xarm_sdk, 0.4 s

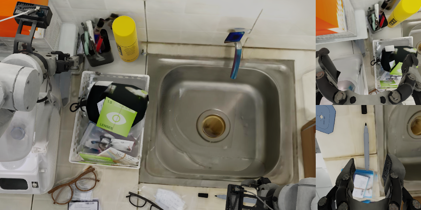R 245 -241 72, 7 39 -92, 99 -14 2, 55. L 565 239 295, 58 -8 -81, -15 -99 -1, 120. Camera 235 -3 1118, 24 0 -97, 1 -100 0
right.set_servo_cartesian([245.0, -241.4, 71.6, 178.9, -23.4, 82.4])
right.set_gripper_position(391)
left.set_servo_cartesian([564.8, 239.3, 295.3, -179.6, -36.0, -8.8])
left.set_gripper_position(850)

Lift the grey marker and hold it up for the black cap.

right.set_servo_cartesian([236.7, -241.5, 63.7, 179.2, -22.8, 84.4])
right.set_gripper_position(379)
